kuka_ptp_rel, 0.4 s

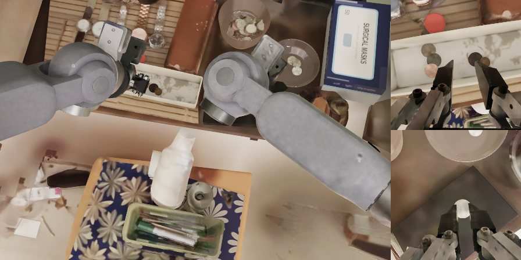R joints -154 -63 111 79 154 -2 77, 624 -136 56, 34 -19 -92, -49 -87 0, 15. L joints 136 62 -84 -86 -138 28 -33, 622 111 64, 40 -12 -91, -27 -96 1, 25. Camera 251 -54 950, 30 4 -95, 13 -99 0

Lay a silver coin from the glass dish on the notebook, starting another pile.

R: PTP_REL {A1 1.24, A2 0.82, A3 -3.06, A4 6.28, A5 -1.33, A6 0.60, A7 -2.20}
R: GRIP(0.0)
L: PTP_REL {A1 -1.12, A2 -2.68, A3 2.77, A4 0.18, A5 1.01, A6 0.15, A7 2.75}
L: GRIP(26.2)
